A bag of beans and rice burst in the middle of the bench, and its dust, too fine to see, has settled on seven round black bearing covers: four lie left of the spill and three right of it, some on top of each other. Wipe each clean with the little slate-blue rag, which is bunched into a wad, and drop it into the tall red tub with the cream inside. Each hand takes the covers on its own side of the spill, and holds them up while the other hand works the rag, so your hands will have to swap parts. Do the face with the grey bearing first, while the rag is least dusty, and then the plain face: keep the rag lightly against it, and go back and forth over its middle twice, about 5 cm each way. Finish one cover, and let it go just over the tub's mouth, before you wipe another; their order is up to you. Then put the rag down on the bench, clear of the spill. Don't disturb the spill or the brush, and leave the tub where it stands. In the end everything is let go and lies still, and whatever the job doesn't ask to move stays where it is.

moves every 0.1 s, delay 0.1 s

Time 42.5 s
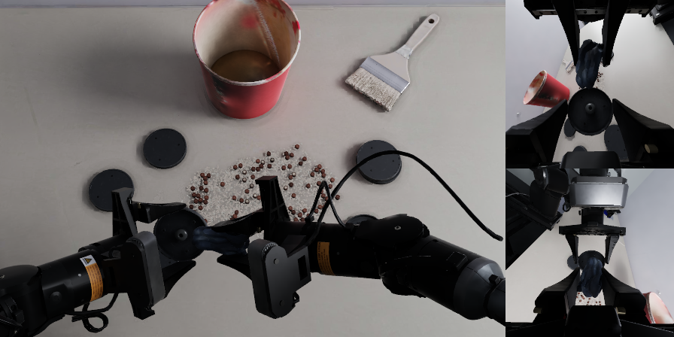C566 R495665297414548519486444582034 L483674302572552547513556418073

hold
hold
R494505501
R489508502500500499490
R487511502
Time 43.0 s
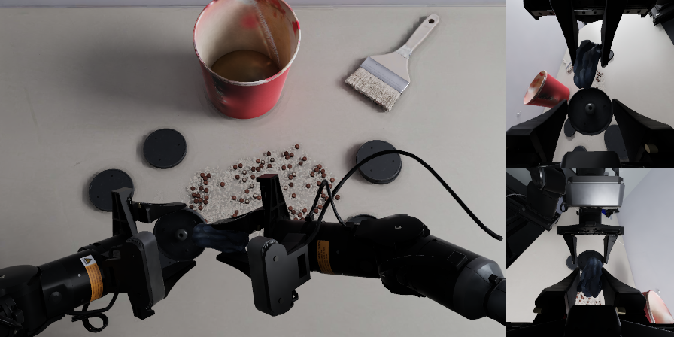C566 R494665298414548520488445582034 L483674302572552547513556418073

R487513501
R490513501
R492512501
R493512501
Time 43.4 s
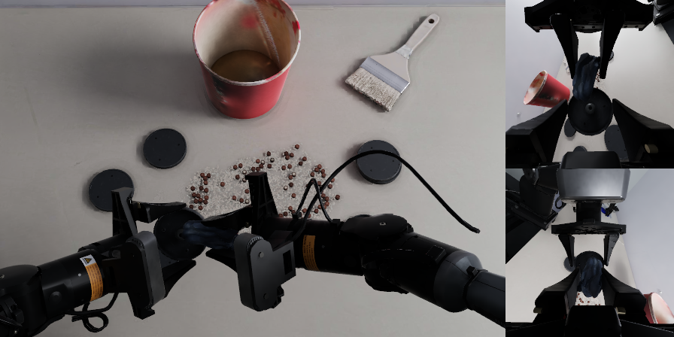C566 R491667300415548521489445583033 L483674302572552547513557419073

R493512500
R493511500
R494509499
R495506497
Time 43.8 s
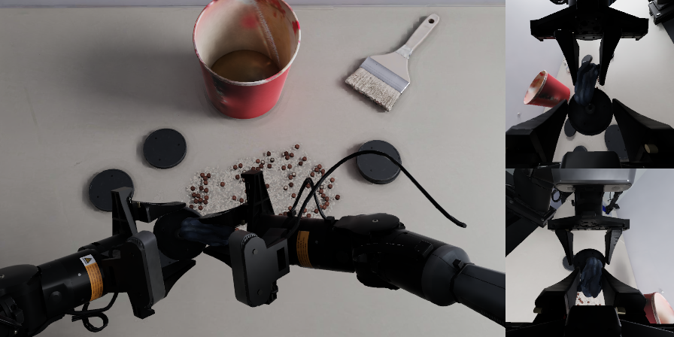C566 R490670301415549521489444582033 L483674303571552547513557419073

R496506496
R497506496
R497506496
R497506496
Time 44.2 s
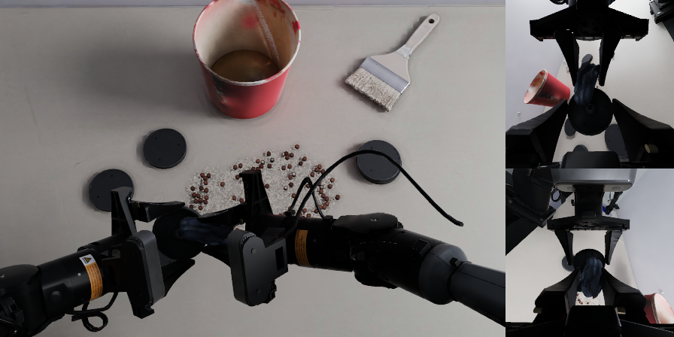C566 R489670302415548521489444582033 L483674303571552548513557419073

R498505496
R499505497
R500504498
R500503499
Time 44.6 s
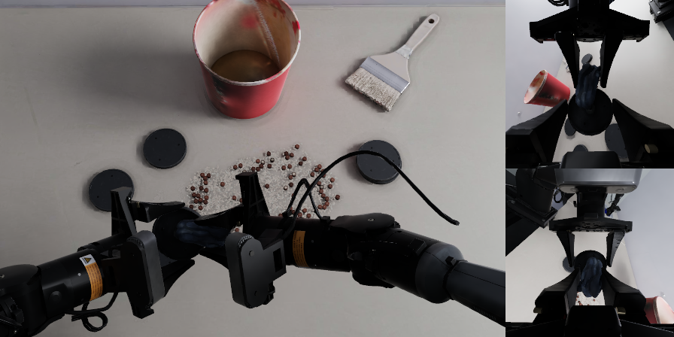C566 R489670301415548520487444582033 L483675303571552548513557419073

R500503499
R500502499
R501502499
R501502500
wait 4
R493501500
R485501499500500501490
R472502499
R464500501
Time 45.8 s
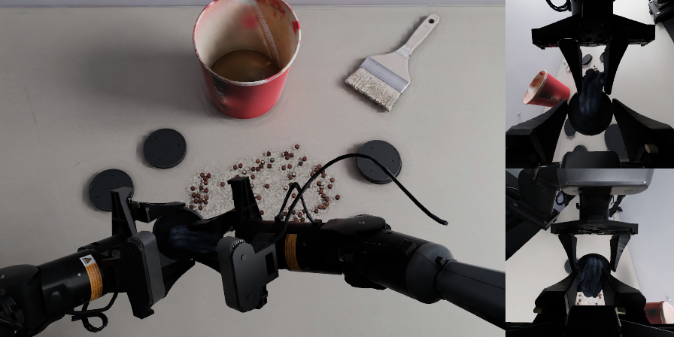C566 R485671299414548518486445582033 L483674303571552547513557419073

R472498503
R478499504
R481499503
R495497505
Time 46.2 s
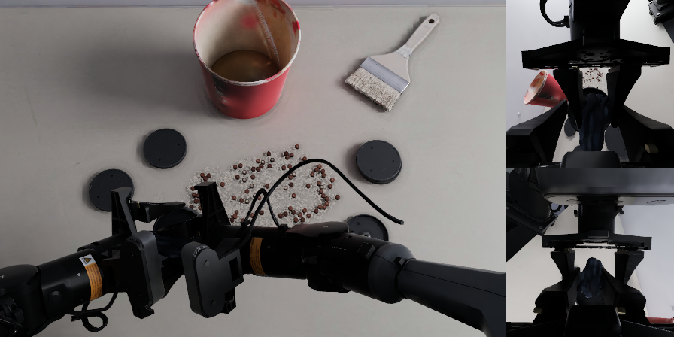C566 R475672298414548518486445582033 L483674303571552547513557419073

R510497507
R527496508
R541495509
R538496509 L498502501
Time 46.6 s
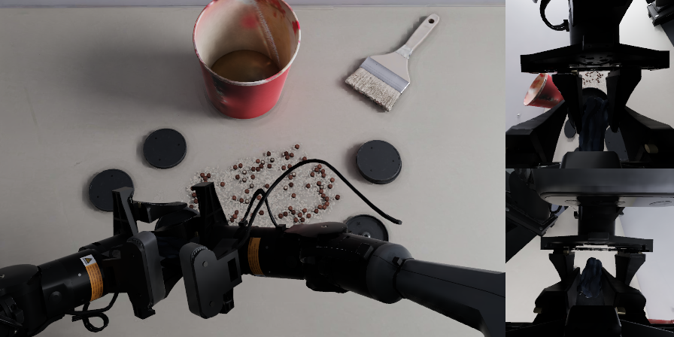C566 R479671298413547517486444582033 L484674302572551547513557419073

R534498509500503499490 L497503501
R531499509500503498490 L497503501
R515499508501503499490 L497503501
R498499505 L498502501
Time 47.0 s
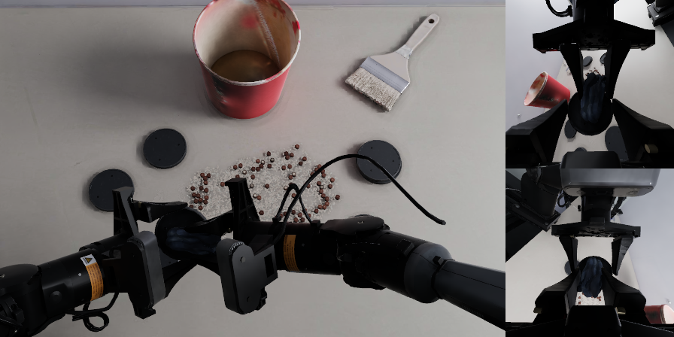C566 R486671299414547517485444582033 L484674302572551547513557419073

R481500504501503500490 L498502501
R468500503 L498502500
R471499502
R474498502 L502499499
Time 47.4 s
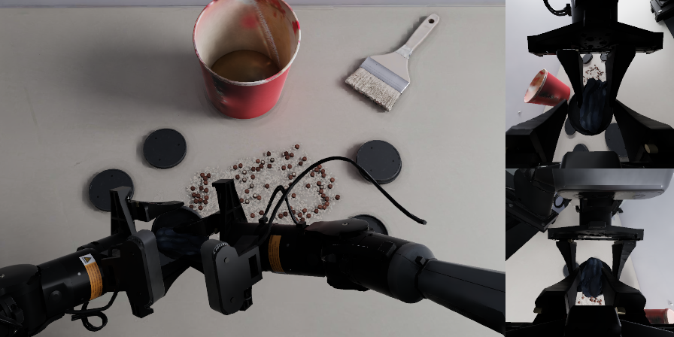C566 R480672299414548518486445582033 L482675303570553548513557419073

R477497502 L503498499
R492496504 L503498499
R509496506 L502499499
R526495507 L502499499
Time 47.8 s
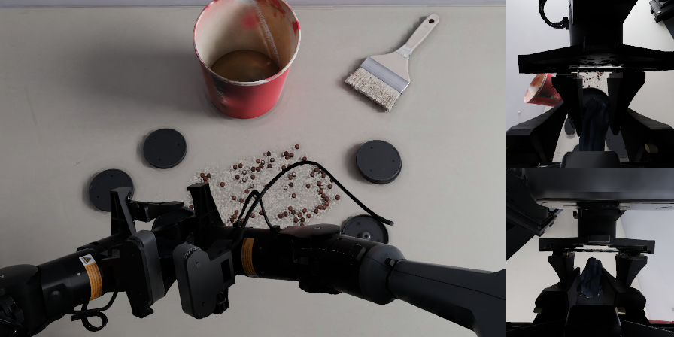C566 R474673298414548518486444582033 L483675303571552548513557419073

R540494508
R537496509
R534497509500503499490 L498502501
R531498509500503498490 L498501501
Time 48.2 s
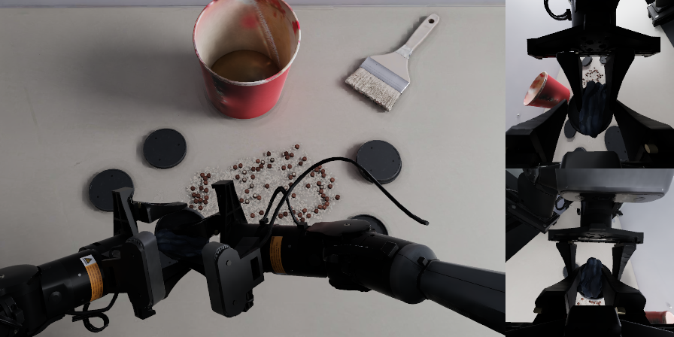C566 R484671298413547517485444581033 L484674302572551547513557419073

R527489503500503499490 L498501501
R522481496 L498501501
R520473499497509504490 L500497505495494496490
R518466504495514510490 L502494508490490492490
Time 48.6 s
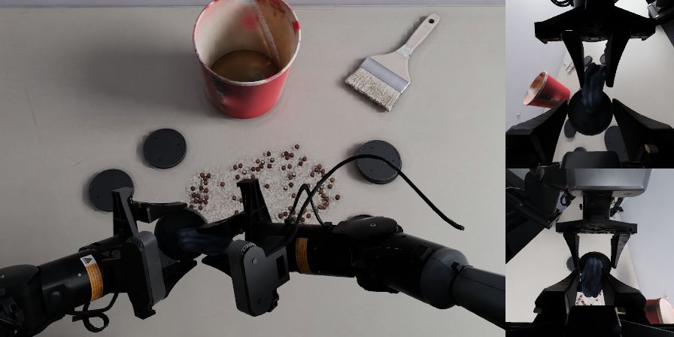C566 R490669298415549518486445582033 L484674302572551547513556418073

R516466508493518514490 L504490512486486488490
R515468509493520517490 L505488513484485486490
R514471507494521517490 L505488514484484485490
R512473504495520517490 L504489514484484485490
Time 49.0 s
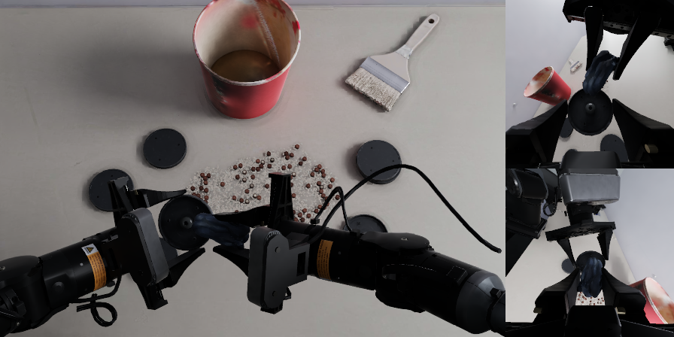C566 R495662300415541532509452587033 L486669306572547550531543415073

R511475502494520516490 L500491512484484486490
R511475502493519517490 L497492510484483485490
R509479502480519521490 L492494506485483485490
R506483502468517525490 L488493504486483484490
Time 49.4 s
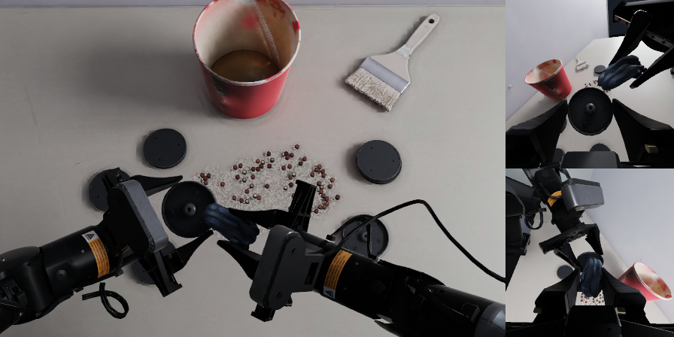C566 R498658300418533547535464586033 L486666309571544555551522417073

R503484501457517532490 L485494500487484483490
R501485500450518536490 L482498497486484483490
R501486500447518538490 L486501497482485481490
R501486500446518538490 L493501498478485478490
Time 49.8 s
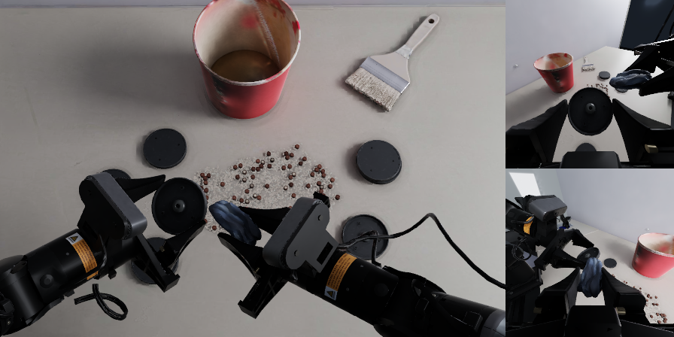C566 R499657301419532550558529576033 L482663310567540562569496428073

R501486500446518538490 L497500499475485476490
R501486500448517537490 L499501498475486476490
R501486500449517536490 L498497498479488477490
R500486500450517535490 L498492497484489479490
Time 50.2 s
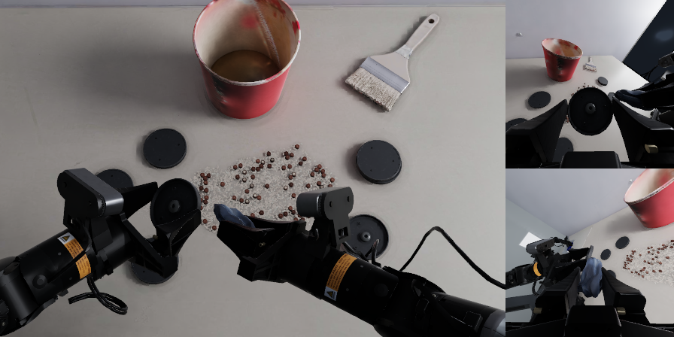C566 R499657301419531549548584525033 L481663310567539564574460446073

R501486501454516533490 L498487497488490479490
R501486501458514531490 L498484498489490479490
R498481503470515528490 L498481501489490478490
R495477506482516524490 L498479504489489478490
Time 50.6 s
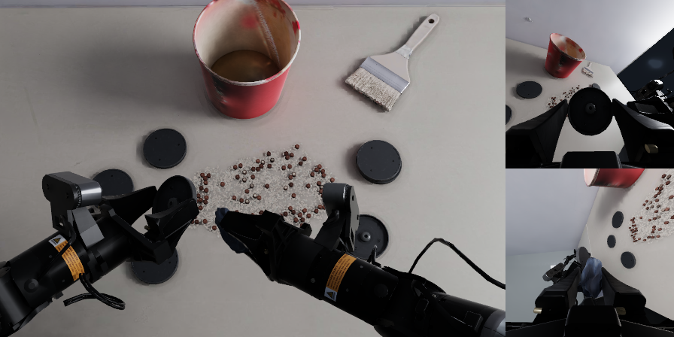C566 R499658301419531550519594472033 L481658310567532567568438461073

R494473507491519520490 L499477507489490478490
R493471509495521518490 L500475510489490478490
R495470509498522517490 L501477511487491478490
R497471509498523516490 L502480511487492478490
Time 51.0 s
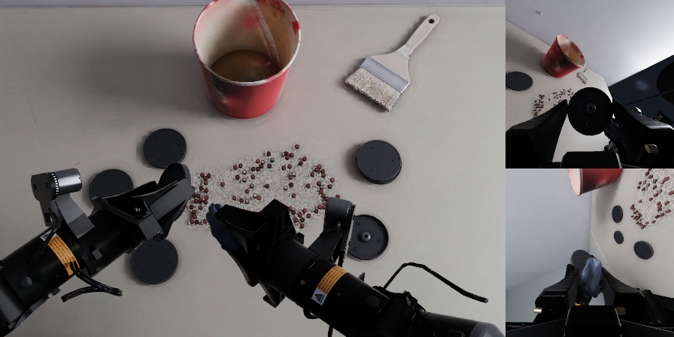C566 R496654301425525561498592460033 L481652312566526570557422475073

R500472507498523516490 L502484511486492479490
R501473506498524516490 L503487511485492479490
R503478506500517512490 L502493508489495486490
R504483506502510507490 L501498505494497493490
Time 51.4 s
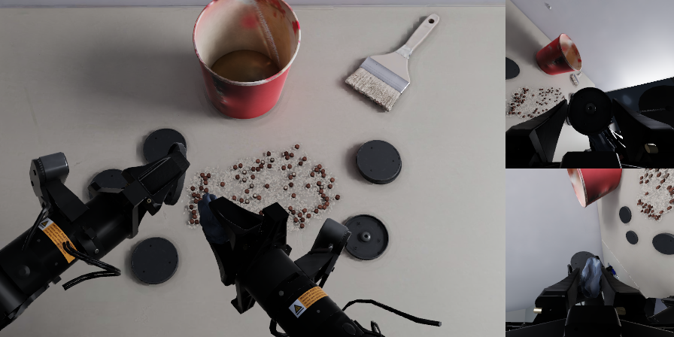C566 R495648302438517576475588460033 L482646315565522573539408492073

R503487504502504504490 L501501502497499498490
R502488503503502503490 L500502502
R502488503503502502490 L500502502
R501488503503502502490 L500503502
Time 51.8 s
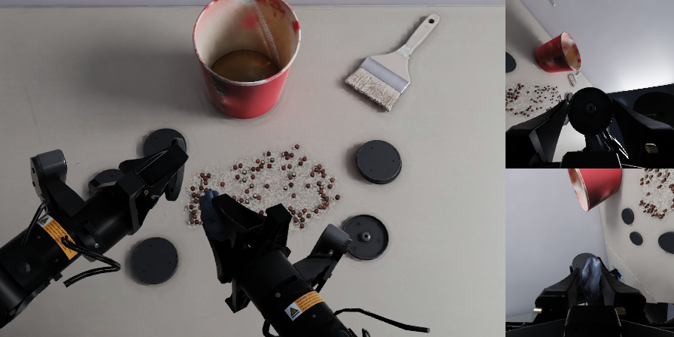C566 R495647302441515579470587461033 L482646315565521573534406496073

R501490502502501502490 L500503501
R501493501 L500502501
R501496500
R501496500
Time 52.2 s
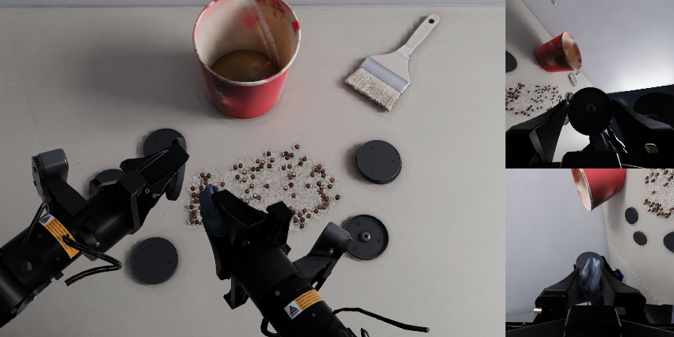C566 R495646303442514580469588463033 L482646316565522573535406497073

R501497500
R501497500
R500498500
hold
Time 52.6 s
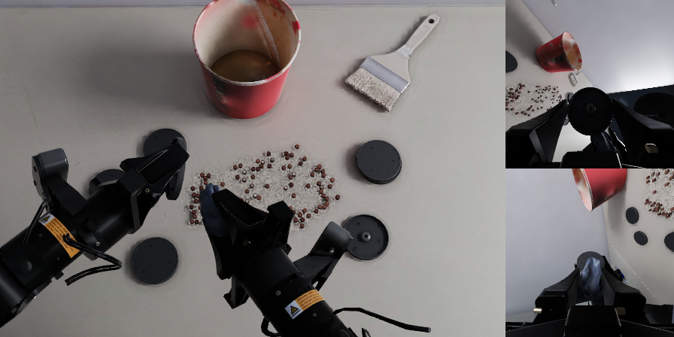C566 R495645303442513580469588463033 L482646316565522573535406497073

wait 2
R494499506
R489499510
R486501512
R486507510
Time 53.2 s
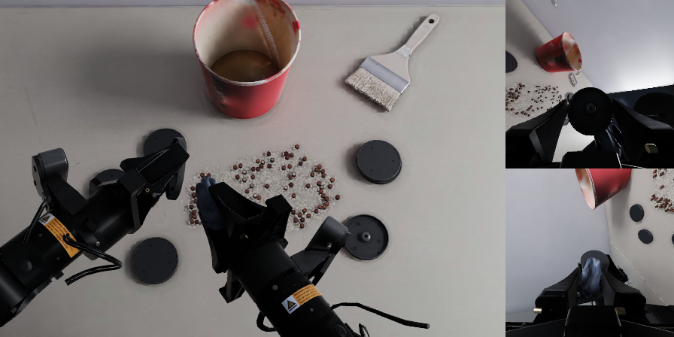C566 R494643305442511581467587464033 L482646316565522573535406497073

R489509506
R490508505
R489508504
R489508504
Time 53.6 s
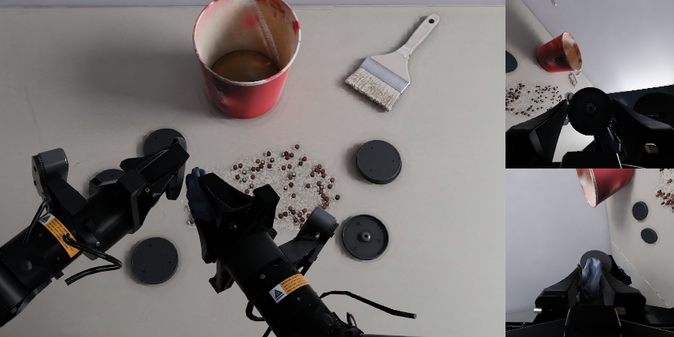C566 R491642307442511581467587464033 L482646316565522573535406497073

R489508504
R489507505
R490507504
R491506502 L502499498
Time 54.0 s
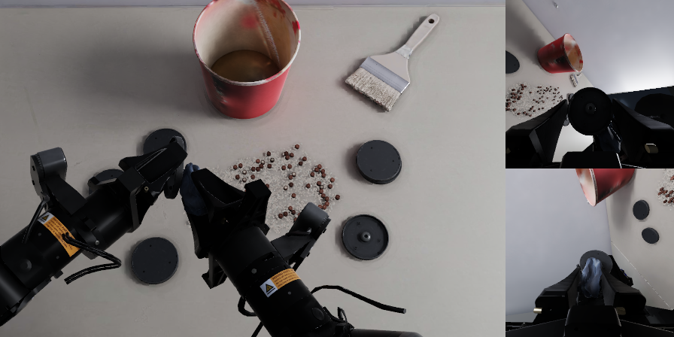C566 R489643308443511581467587464033 L481647316564523574536407498073

R492506500 L503499497
R493506500 L503499497
R493506500 L503499497
R493506500 L503499498
R493505499 L502499498
R494504498 L503499497
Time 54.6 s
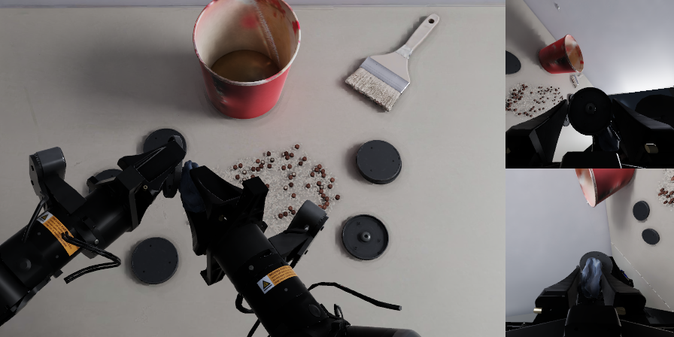C566 R489643309443512581467587464033 L481647317563523574535407499073

R494504498 L503499497
R494504497 L503499498
R494504497 L503499497
R494504497 L503499497
R494504497 L503499497
R494504497 L503499497
R494504497 L503499497
R494504497 L503499497
R494504497 L503499497
R494508506 L503499497
R494512514 L503499497
R492516526 L503498497
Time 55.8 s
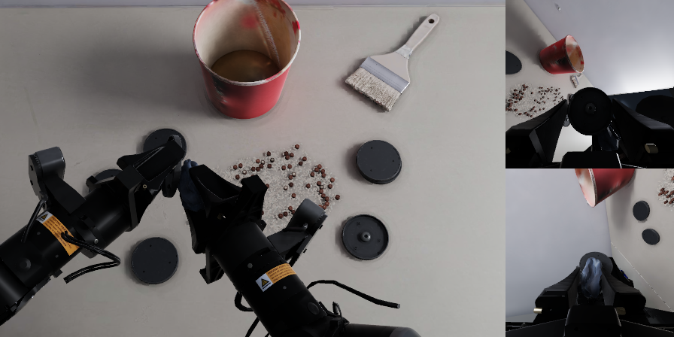C566 R489644311443512581467587464033 L481647317563523574535406499073

R490517534500498499490 L504498497
R491513529
R492510525
R493508522
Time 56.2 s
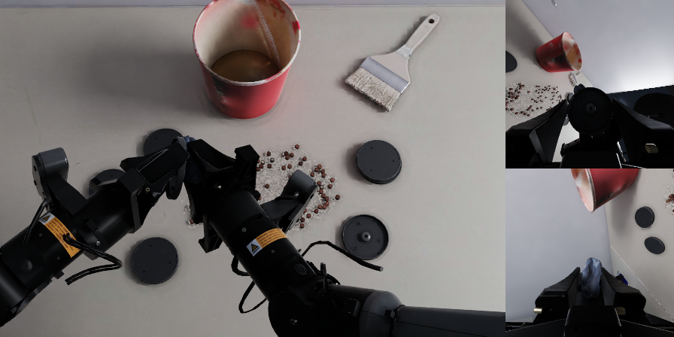C566 R487650321443513581469588463033 L482646316565522573535406497073

R496502503 L498501501
R499495485
R503489468 L498501501
R505484457 L498501501
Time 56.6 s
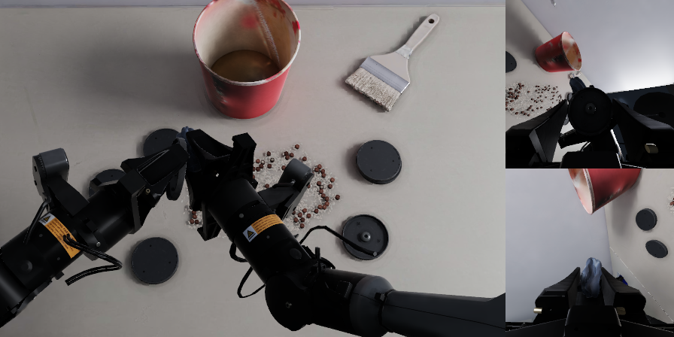C566 R487651323444515581469587462033 L482646315566521572535406496073

R506481451 L497501502
R505484464 L497502502
R504484467 L498502502
R504483467 L498502502
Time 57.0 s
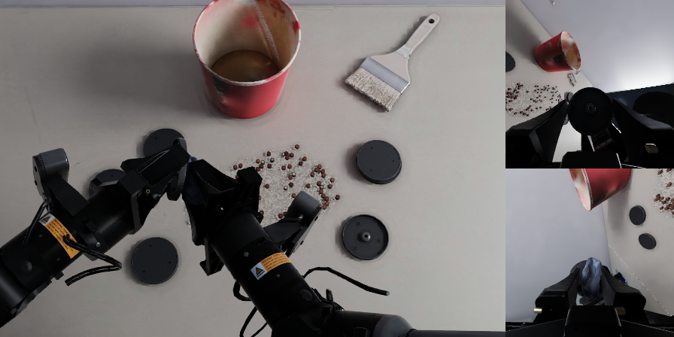C566 R488648313444515581469587462033 L482646315566521572534406496073

R501489484 L498502501
R498496503502497501490 L498502501
R494503521502497501490 L498502501
R492507531501498501490
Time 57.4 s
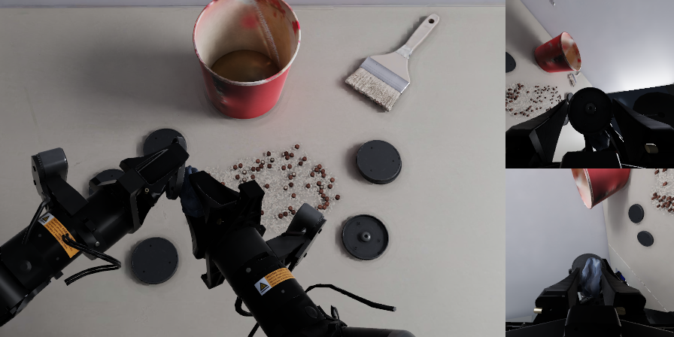C566 R488646310443514581470588463033 L482646316565521573534406497073

R492511538 L502501499
R493508526 L502500498
R494509523 L502500499
R495509524500499501490
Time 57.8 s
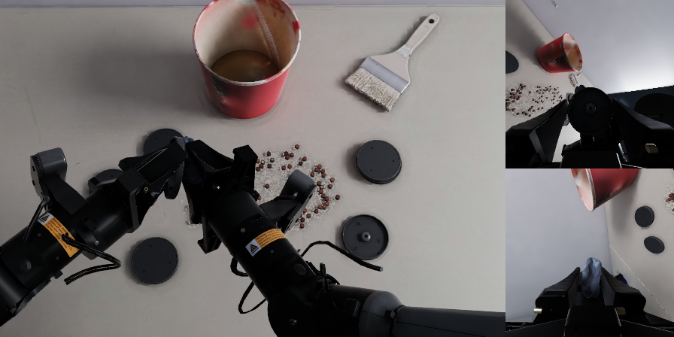C566 R487649321443514581469588463033 L481646316564522573535406498073

R497503506 L502499499
R500495487 L501499499
R504489469
R506485458 L501498500
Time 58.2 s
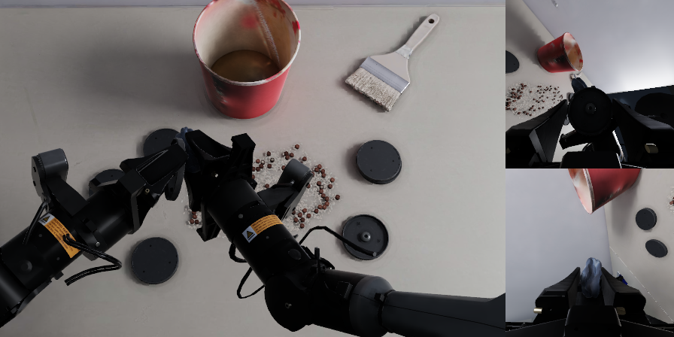C566 R486651323443514581469587462033 L482647316565523573536407497073

R508481452
R506484465
R505484468
R504484467
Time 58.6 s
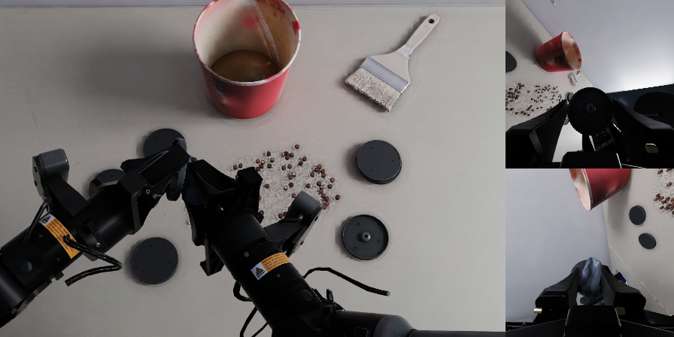C566 R488648312444515581469587462033 L482646315565522573535406497073

R513488470
R521494476501498501490
R526499483 L501502510501500504490
R530505491 L504503520502499508490
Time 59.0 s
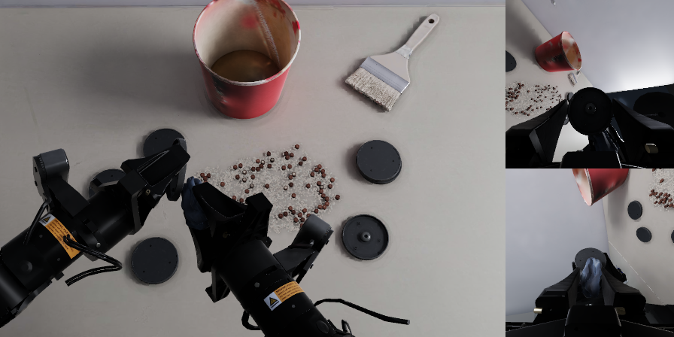C566 R491644304441513580469587462033 L482646316565522572535406497073

R529506495 L507503532505499512490
R526506497 L509504539506499515490
R520504499 L507502531505499512490
R518504499 L508503532505500512490
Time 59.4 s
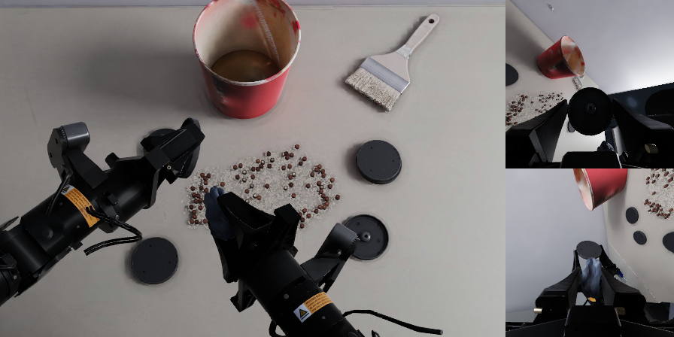C566 R497645302440513579470588463033 L485649325562527573546412494073

R517503499 L509504536505500514490
R517503500 L509504538505500514490
R516503500 L509505539506500515490
R515503500 L510506540506500515490
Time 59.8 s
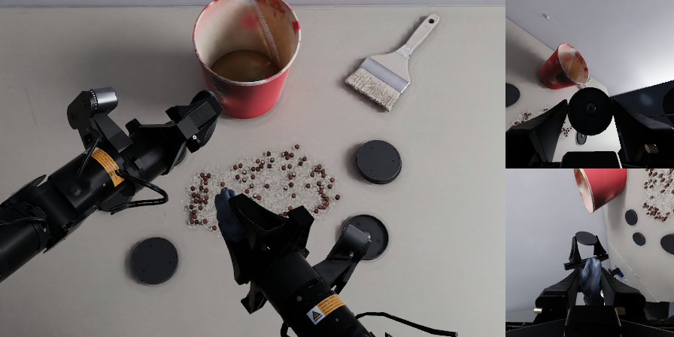C566 R501645301440513579469588463033 L489651338558534574560421488073

R515503501 L510506541507500516490
R515502501 L511506541507500516490
R514503501 L511506542507501517490
R513503501 L509505537506501516490
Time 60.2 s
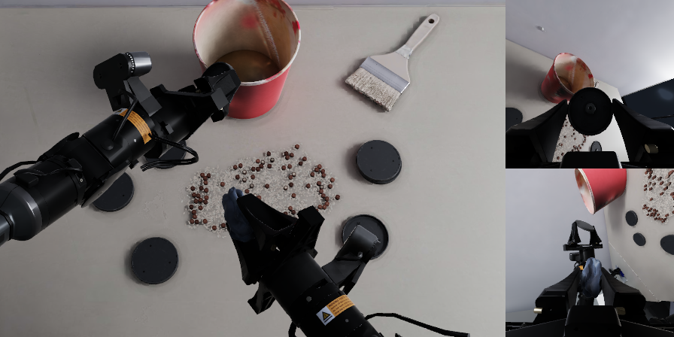C566 R503644301440512579468587463033 L494655351553539576573434483073

R513503502 L509505538506502518490
R513503502 L510505539507503520490
R511504501 L507503529506502515490
R510505502 L506503526506504516490
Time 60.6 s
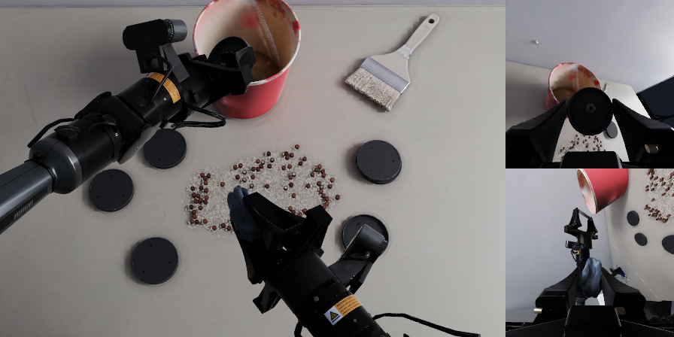C566 R504643301440511580468587464033 L497658362548543577583449477073

R510505503 L506503526506505518490
R510506503 L505500520504504514490
R510505502 L504501519505506516490
R510505502 L504501518505506517490
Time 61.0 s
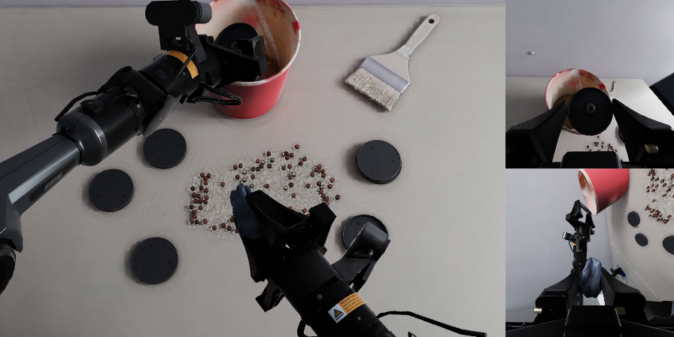C566 R505642301440511580468587463033 L500661370544548576589466470073

R509505502 L503500516505506515490
R509505503 L502501514504507514490
R509505502 L501501512504507513490
R508504502 L501501511503507512490
